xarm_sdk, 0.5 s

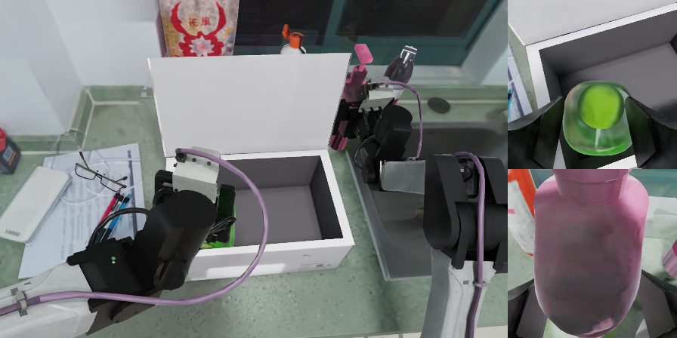R 622 -304 105, 98 16 -8, 16 -99 0, 86. L 315 32 189, 91 -22 -35, -24 -97 -2, 66. Camera 5 -5 715, 58 -8 -81, -4 -100 7
right.set_servo_cartesian([622.0, -304.3, 104.5, 179.3, -85.4, 10.0])
right.set_gripper_position(838)
left.set_servo_cartesian([315.0, 32.1, 188.8, -176.2, -69.4, -17.7])
left.set_gripper_position(645)

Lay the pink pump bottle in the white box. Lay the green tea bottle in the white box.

right.set_servo_cartesian([620.3, -303.3, 95.2, 182.8, -83.5, 5.3])
right.set_gripper_position(848)
left.set_servo_cartesian([313.7, 28.7, 190.7, -177.2, -69.2, -17.7])
left.set_gripper_position(631)
